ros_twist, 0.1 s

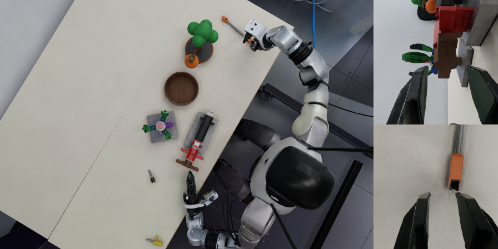R 269 -356 47, 29 1 -96, -5 -100 -3, 26. L 200 179 69, 63 -77 1, -2 -3 -100, 35. Camera 293 65 1083, 2 -3 -100, -83 -56 0

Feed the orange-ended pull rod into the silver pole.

right_twist: {linear: {x: 0.006, y: -0.032, z: -0.005}, angular: {x: -0.06, y: 0.12, z: -0.14}}
right_gripper: {position: 0.026}
left_twist: {linear: {x: 0.000, y: 0.000, z: 0.000}, angular: {x: 0.00, y: 0.00, z: 0.00}}
left_gripper: {position: 0.034}
